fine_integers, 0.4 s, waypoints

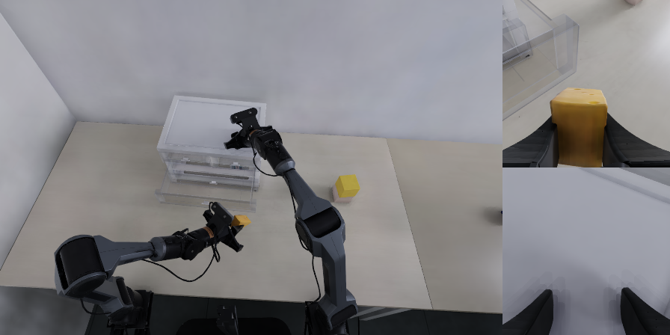R 513 -7 243, 65 36 -67, 49 -87 0, 50. L 240 -9 124, 55 -57 -61, -69 -72 5, 25. Camera -105 -49 1016, 53 0 -84, 5 -100 3
51309,-680,24325,-26091,-6825,-11560,4970,23991,-868,12443,23538,-9164,11233,2496

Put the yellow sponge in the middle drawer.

51131,-665,23032,-26345,-6900,-11160,5034,24958,1197,19134,24644,-9833,8958,1788
